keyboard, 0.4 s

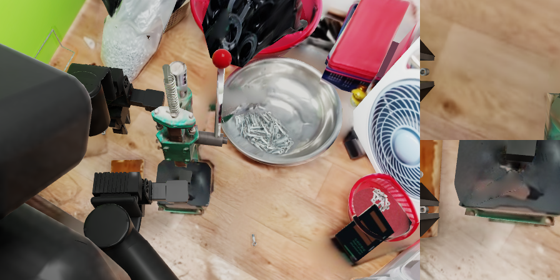R -172 916 264, -1 99 11, 3 11 -99, 9. L -232 928 489, 0 100 0, -14 0 -99, 25. Camera 947, 0 90 43, 100 0 0

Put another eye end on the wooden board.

R> d1 f3 w1 z13 L> f3 x25
